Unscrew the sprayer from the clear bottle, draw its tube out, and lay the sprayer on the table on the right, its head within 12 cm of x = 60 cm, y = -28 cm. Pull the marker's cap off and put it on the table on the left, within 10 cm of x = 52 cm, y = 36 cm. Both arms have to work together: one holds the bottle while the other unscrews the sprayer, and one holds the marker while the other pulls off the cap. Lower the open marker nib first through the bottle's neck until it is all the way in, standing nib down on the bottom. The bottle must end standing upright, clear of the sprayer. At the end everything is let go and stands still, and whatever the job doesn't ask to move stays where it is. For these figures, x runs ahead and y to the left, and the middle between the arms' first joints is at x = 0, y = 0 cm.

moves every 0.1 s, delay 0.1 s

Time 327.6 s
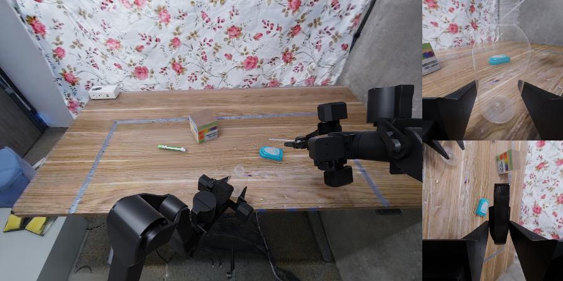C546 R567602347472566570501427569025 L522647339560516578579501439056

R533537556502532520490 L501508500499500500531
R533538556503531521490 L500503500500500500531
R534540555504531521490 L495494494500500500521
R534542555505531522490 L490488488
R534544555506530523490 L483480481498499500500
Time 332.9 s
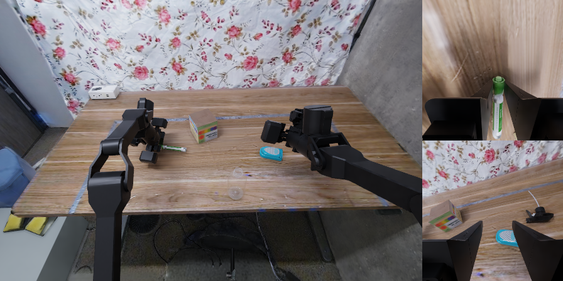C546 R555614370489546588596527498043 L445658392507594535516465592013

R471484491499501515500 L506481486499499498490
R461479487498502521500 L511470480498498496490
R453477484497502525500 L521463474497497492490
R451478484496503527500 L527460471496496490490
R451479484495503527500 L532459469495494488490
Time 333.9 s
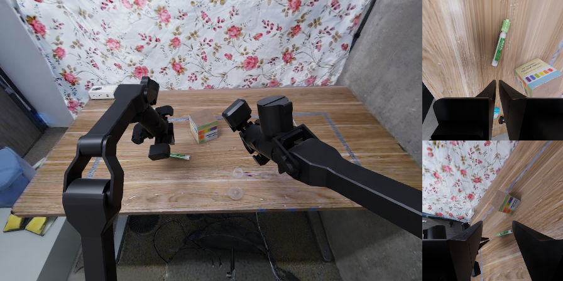C546 R511597354462541583548585480043 L470623367531592523493478597005

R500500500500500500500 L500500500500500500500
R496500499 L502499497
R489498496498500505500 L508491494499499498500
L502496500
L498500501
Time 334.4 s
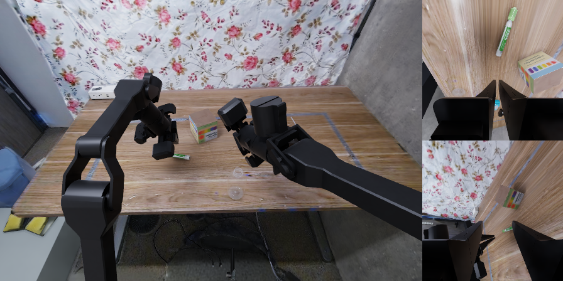C546 R512597355462541583548585480043 L470623367530593523493478597005

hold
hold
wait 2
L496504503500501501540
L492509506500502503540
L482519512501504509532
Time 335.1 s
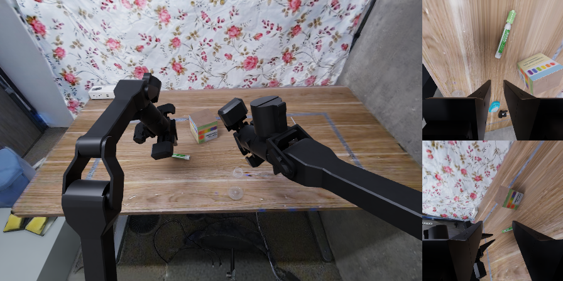C546 R512597355462542583548585480043 L469625368530593522495478597040

L473527517502506513511
L469531520502508515500
L468533521502508515500
L471529520502507513500
L474526518502506512500
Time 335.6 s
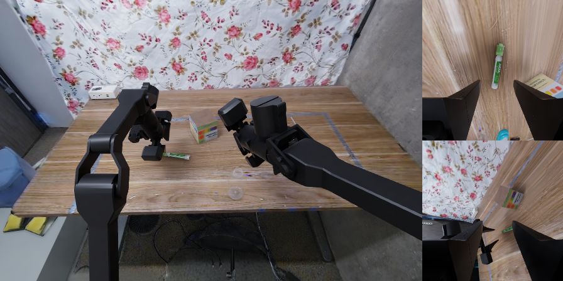C546 R512597355462542583548585480043 L455640376510597522513477596049

L483517512501504508500
L491509506500502504500
L497502502
hold
hold
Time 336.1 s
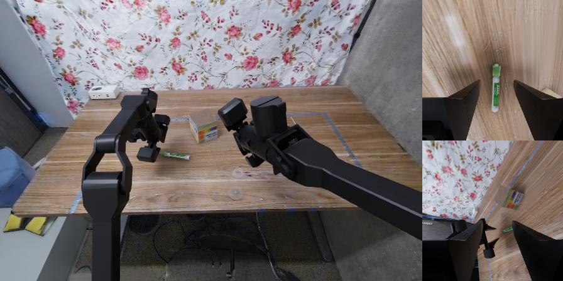C546 R512597355462542583548585480043 L450645379504597522518478596049

hold
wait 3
L499505502500500500480
L499510503500500501480
L499520506498500501491
L499527508498501501510
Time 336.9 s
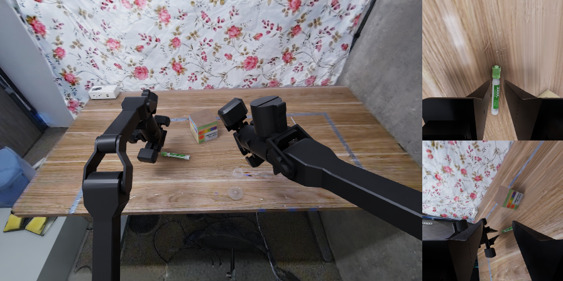C546 R512597355462542583548585480043 L450649380503598522518478596032

L499525507
L499520505
L501513503
L500510502
L500505501499500500493
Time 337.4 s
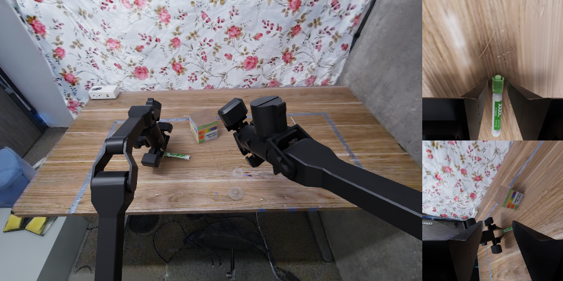C546 R512597355462542583548585480043 L450658382503598520519479596029

L500502500499500500493
L500500500499500500484
L500500500500500500489
L500500501500500500494
hold
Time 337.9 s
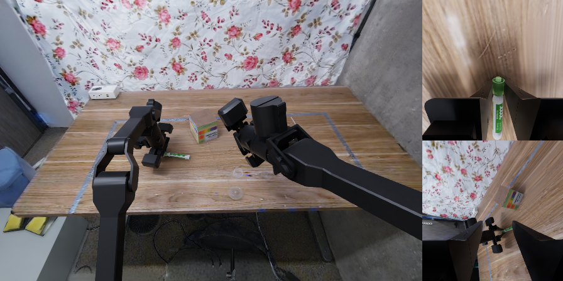C546 R512597355462542583548585480043 L450659382503598519519480596013

hold
hold
L500501499500500500504
hold
hold
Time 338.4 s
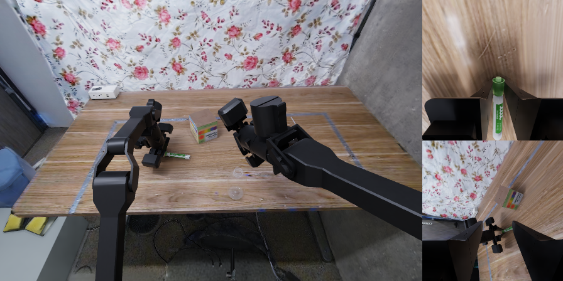C546 R512597355462542583548585480043 L450659382503598519519480596013

hold
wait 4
L500501501500500500514
L500501501500500500507
hold
L500501500500500500494
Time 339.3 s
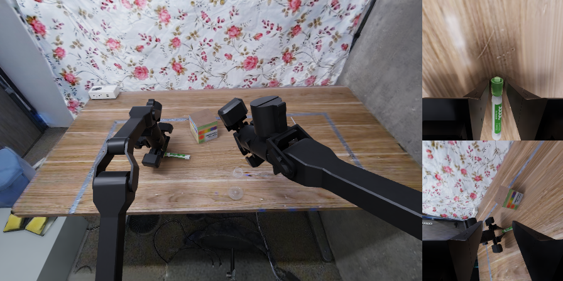C546 R512597355462542583548585480043 L450659383503598520519480596017

L500501500500500500491
L500501500500500500489
L500501500500500500493
L500501500500500500495
L500500500500500500495
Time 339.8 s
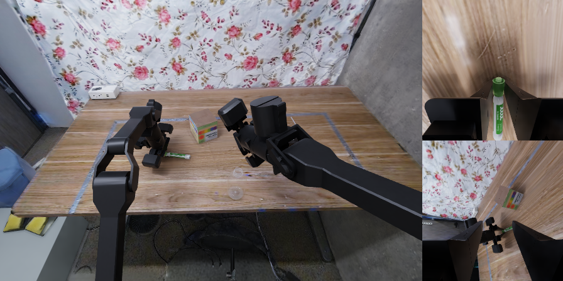C546 R512597355462542583548585480043 L450659382503598520519480596013

L500500500500500500495
L500497499
L500496497
R500500500 L503485491500499499490
R499501499 L506475486499499498490
R498499498500500501500 L514467481499497494490
R496500497499499502500 L520464478498495491490
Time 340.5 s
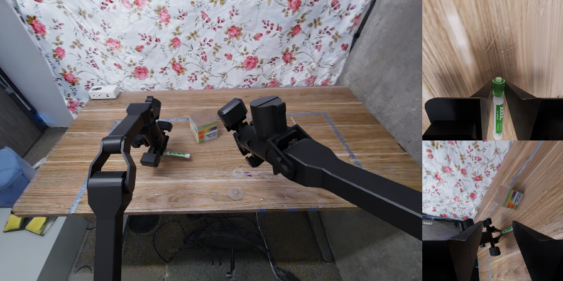C546 R511597354462542582549585480043 L452650377506598519517481597013

R494499495498499504500 L527463476498493489490
R493499494498500504500 L529462475497493488490
R492499493497500504500 L531462475497493487490
R493500494497500504500 L531462475496492487490
R493500494498499504500 L531461475495492488490
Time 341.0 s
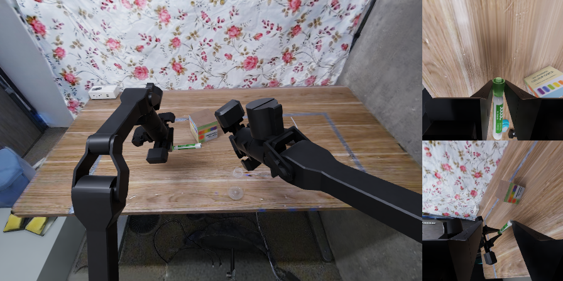C546 R508597352459543581544587477043 L465633367522596517502482598013

R493499494498499504500 L531461475494493488490
R495499495498500503500 L527465478495494489490
R497499497 L523470480496494490490
R499499499 L513482488498496494490
L507492495499499498490
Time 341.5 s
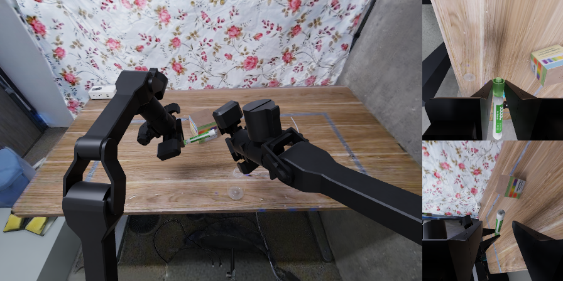C546 R506597349457543579540588474043 L479615357538592513486491599013

L502498499
hold
hold
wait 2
R498503503500500501492
R496505507500500501492
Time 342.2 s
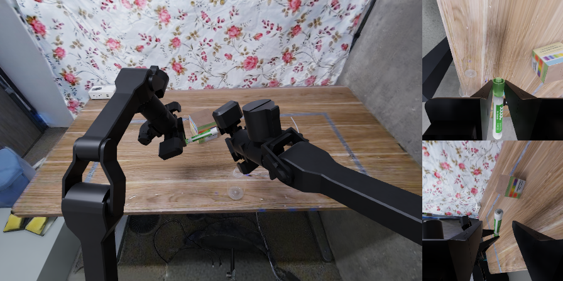C546 R506597350457543580540588474039 L479614356538592513487491599013

R493510514
R491513519
R491512518
R493508514
R495505509
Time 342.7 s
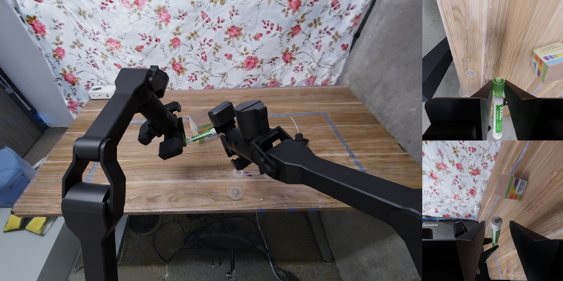C546 R502602357457543580539588473035 L479614356538592513487491599013

R496504507
R498502504500500501464
R499501502500500501464
R500500500500499500479 L500501500
R500501500500499500486 L498501500
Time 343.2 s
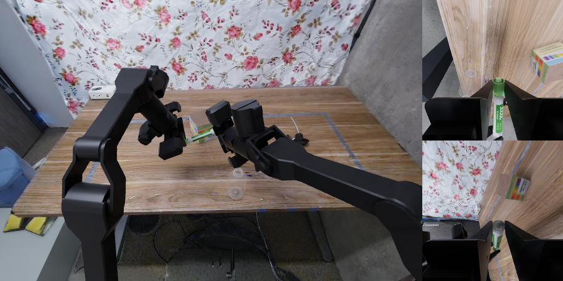C546 R501603359457542580538589474014 L479614356538592513487492599013

R501500500500500500486 L495501499
R503500501500500500486 L492503500
R507497501 L484507500
R511496501501500498490 L476510499499499501490
R511493495505495490490 L464515503498495504490
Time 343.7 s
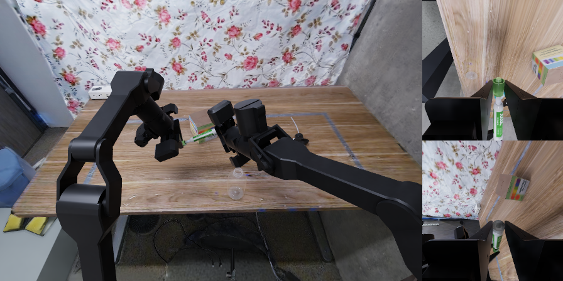C546 R504602360457542580539589474014 L473617356537592513486492599013

R509493488508490483490 L457520506498491507490
R508491483512486477490 L449527509496488510490
R507490481514484473490 L443531511495486511490
R507489479515482472490 L443535512495486512490
R507489478515482471490 L442538512495486512490
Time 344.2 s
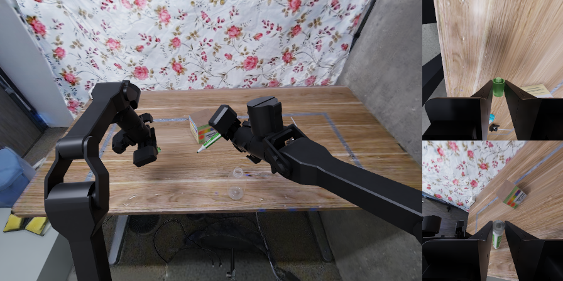C546 R508597352454543578572569505014 L448630360520597512469495595013

R507489479516482472490 L443543512494486511490
R507489479516482472490 L444544512494487511490
R507489479516482472490 L453541511495489510490
R507489479516482472490 L462538509496491508490
R506491482514484476490 L477530505498494505490
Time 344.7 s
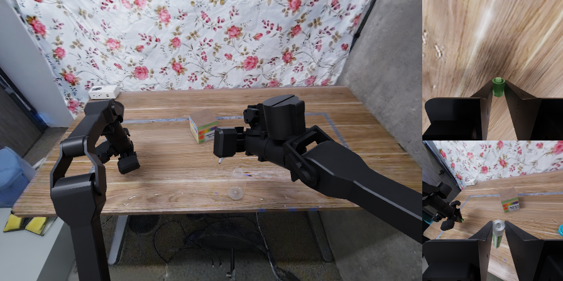C546 R513592342450544575586522545014 L422651364500600504452496587013

R505492485512487480490 L487524503499497502490
R503495491507492489490 L495516502
R502498496504496495490 L499511501
L500506500
L500502500
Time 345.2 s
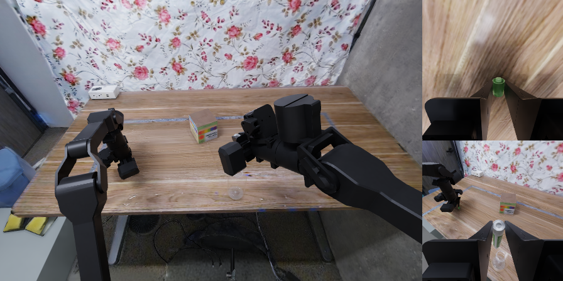C546 R514590338448544573582500558014 L419659365499600503449496586013

hold
hold
R501503499 L500501500500500500522
R503505500 L500500500500500500522
R507512501499500499490 L501494499500500500520
R510516501 L501488498
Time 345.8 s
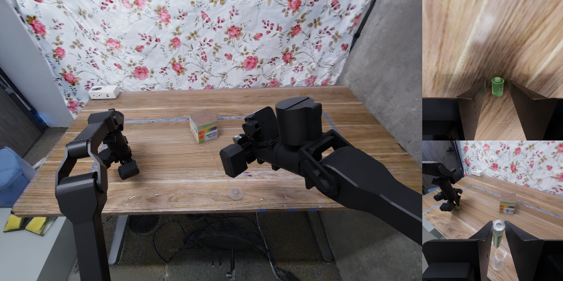C546 R516592338448545573582500558014 L419659365499600503449496586036

R507520501499500500490 L502480492
R503521501 L503475485
R501522500 L506474476
R500523500 L507474470
R499525501 L507479472
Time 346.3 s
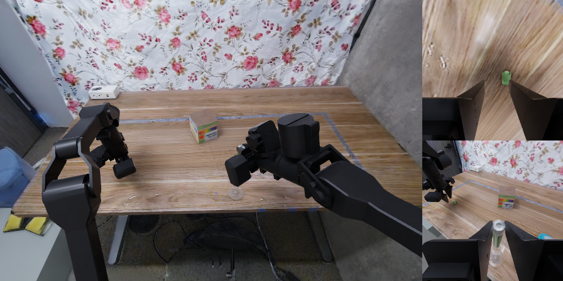C546 R518602338448545573582500558014 L421647356499600503449496586035

R500529501 L506483477
R500534500 L503491487
R499536501 L501496495
R499533501
R500528501
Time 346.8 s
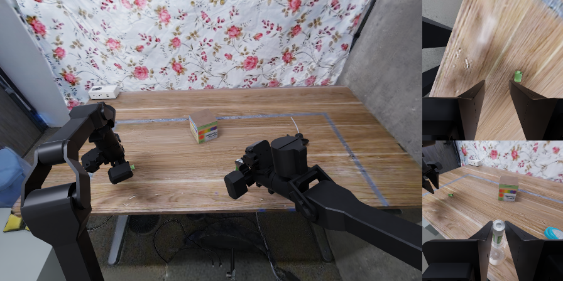C546 R518618338448545573582500558014 L423642350499600504449496586035

R500517500
R500510500
R500504500
R500503500
hold
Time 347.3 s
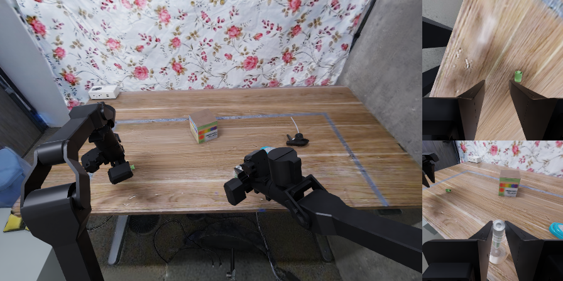C546 R518623338448545573582500558014 L423642350499600504449496586035

hold
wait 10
R501500500499500500522
R501500500499500500522
R501494499500500500521
R502489497
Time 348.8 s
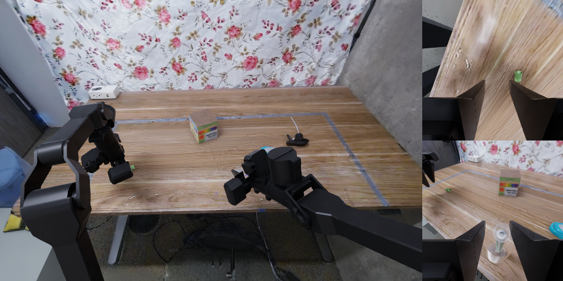C546 R518623338448546572582501558036 L423642350499600504449496586035

R506478491
R509471485
R515468478
R518469473
R517474475
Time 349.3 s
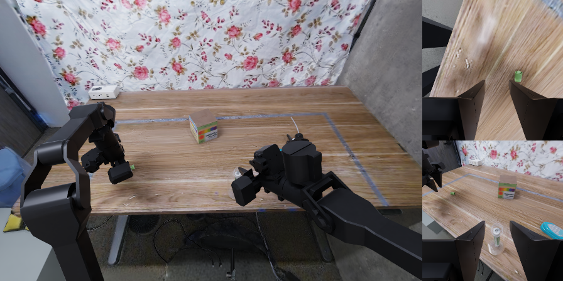C546 R524610330448546573582501557036 L423642350499600504449496586035

R514479479
R508488488
R502495496
hold
hold
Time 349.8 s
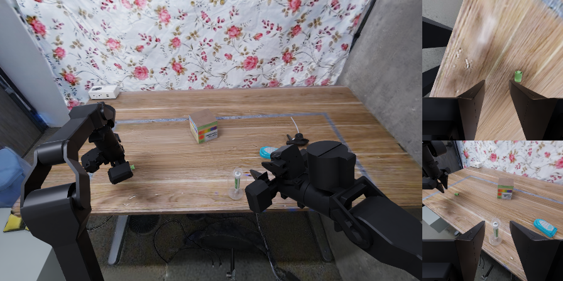C546 R527604325448545573582501557036 L423642350499600504449496586035

hold
hold
hold
hold
hold
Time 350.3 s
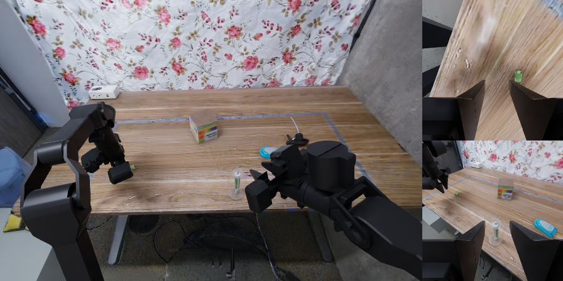C546 R527604325448545573582501558036 L423642350499600504449496586035

hold
hold
hold
hold
hold
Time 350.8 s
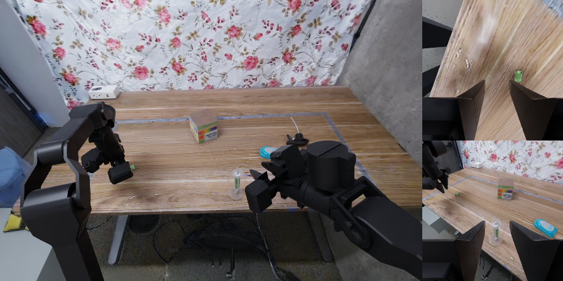C546 R527604325448545573582501558036 L423642350499600504449496586035

done
